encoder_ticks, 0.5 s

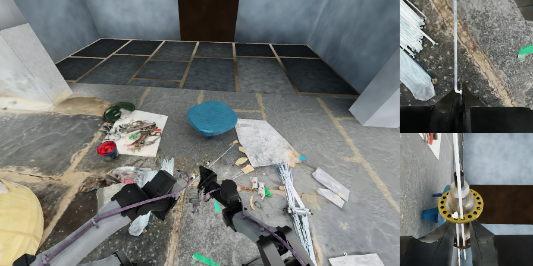R joints 24 81 28 50 -26 -90, 363 -43 219, 64 76 -5, 5 2 100, 17. L joints -41 70 69 -64 0 -2, 184 86 198, 31 -27 -91, -64 -77 1, 2. Camera -44 -53 876, 70 2 -71, 3 -100 0
2323,2970,2365,2619,1756,1022,17,1578,2848,2835,1318,2048,2030,2

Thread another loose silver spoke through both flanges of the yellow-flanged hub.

2323,2970,2365,2619,1755,1023,0,1580,2874,2862,1374,2050,2038,2
